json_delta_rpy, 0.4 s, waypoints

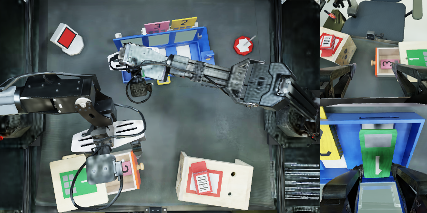R 196 64 43, 17 2 -98, -16 99 0, 44. L -95 77 268, -65 -18 -74, -20 98 -7, 62. Camera -1 1 853, 5 -2 -100, 0 -100 2

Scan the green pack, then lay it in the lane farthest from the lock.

{"right": {"position": {"x": 1.4, "y": -0.1, "z": -5.7}, "rotation": {"roll": -0.5, "pitch": -0.5, "yaw": 0.3}, "grip": 0.51}, "left": {"position": {"x": -0.4, "y": -0.2, "z": -0.1}, "rotation": {"roll": 0.0, "pitch": -0.2, "yaw": -0.2}, "grip": 0.99}}
